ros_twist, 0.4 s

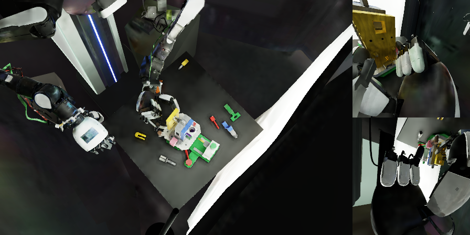R 333 -268 177, 8 69 -72, -98 20 8, 54, tips 35 114 71, 39 35 78, 22 74 5, 36 74 -9, 47 74 -25. L 448 -62 108, 96 15 -26, 15 -99 -1, 58, tips 43 -114 77, 41 -29 81, 28 -73 16, 41 -70 3, 56 -67 -11. Camera 691 -271 1244, -19 19 -96, 70 71 0

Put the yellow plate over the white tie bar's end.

right_twist: {linear: {x: 0.000, y: 0.000, z: 0.000}, angular: {x: 0.00, y: 0.00, z: 0.00}}
right_gripper: {position: 0.060}
right_thumb: {thumb_x: 0.000, thumb_y: 0.000, thumb_z: 0.000}
right_index: {index_x: 0.000, index_y: 0.000, index_z: 0.000}
right_middle: {middle_x: 0.000, middle_y: 0.000, middle_z: 0.000}
right_ring: {ring_x: 0.000, ring_y: 0.000, ring_z: 0.000}
right_little: {little_x: 0.000, little_y: 0.000, little_z: 0.000}
left_twist: {linear: {x: 0.029, y: 0.001, z: 0.004}, angular: {x: 0.00, y: 0.00, z: 0.00}}
left_gripper: {position: 0.014}
left_thumb: {thumb_x: 0.000, thumb_y: 0.000, thumb_z: 0.000}
left_index: {index_x: 0.000, index_y: 0.000, index_z: 0.000}
left_middle: {middle_x: 0.000, middle_y: 0.000, middle_z: 0.000}
left_ring: {ring_x: 0.000, ring_y: 0.000, ring_z: 0.000}
left_little: {little_x: 0.000, little_y: 0.000, little_z: 0.000}
